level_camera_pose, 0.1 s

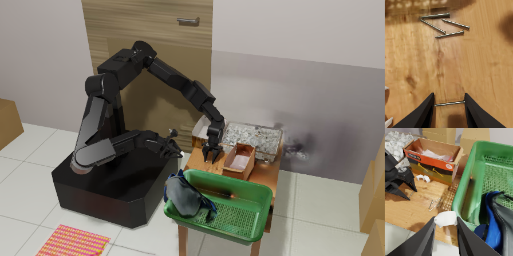R -57 1073 1349, 85 53 0, 0 0 -100, 28. L 90 1234 1491, -18 90 -39, -90 0 43, 39. Camera 1249, 0 56 83, 100 0 0
R486768587585553500500500400028 L522808623482590461410500543039

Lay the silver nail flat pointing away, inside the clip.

R486768587585553500500500400022 L522809623481590461410500543035
